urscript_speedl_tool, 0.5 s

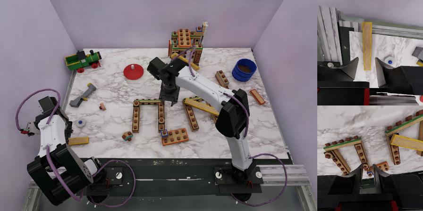R 48 728 420, 5 97 25, 98 0 -21, 32. L -420 782 259, -49 87 -5, -9 0 100, 54. Camera 848, 0 88 48, 100 0 0

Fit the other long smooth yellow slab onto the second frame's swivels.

speedl(in_tool([0.000, 0.000, 0.000, 0.00, 0.00, 0.00]), a=5) # right
rq_move(159) # right
speedl(in_tool([-0.011, 0.000, 0.047, -0.01, 0.00, 0.00]), a=5) # left
rq_move(97) # left
